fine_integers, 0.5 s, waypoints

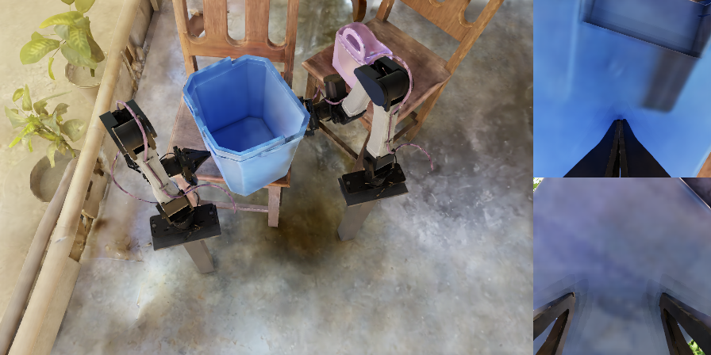R 230 -80 112, -6 99 -12, -76 -12 -64, 78. L 167 199 114, 22 -97 -9, 94 23 -25, 0. Camera -469 160 1166, 44 -11 -89, -23 -97 0
22972,-7972,11196,-15966,6802,6973,7775,16709,19924,11399,9484,15457,-11844,0

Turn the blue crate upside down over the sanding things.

22516,-6937,11569,-16130,6256,7315,7840,16988,19105,11330,9960,15298,-12319,0
